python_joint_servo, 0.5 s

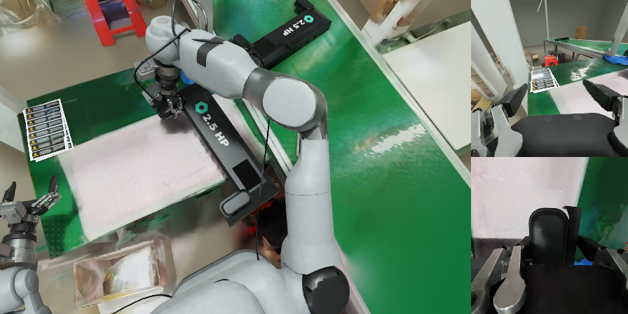R joints -126 -73 80 57 49 -17 -74, 625 -95 106, 5 12 -99, 98 16 7, 72. L joints 75 -49 -51 -119 -45 32 10, 546 340 129, 94 -23 -24, -24 -97 -1, 100. Camera 137 -56 880, 29 -20 -94, -43 -90 7
right.servo_j([-2.195, -1.283, 1.403, 0.989, 0.862, -0.291, -1.285])
right.gripper.move(0.072)
left.servo_j([1.318, -0.847, -0.886, -2.085, -0.782, 0.557, 0.178])
left.gripper.move(0.100)

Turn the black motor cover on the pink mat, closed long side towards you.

right.servo_j([-2.168, -1.200, 1.375, 1.030, 1.024, -0.583, -1.150])
right.gripper.move(0.031)
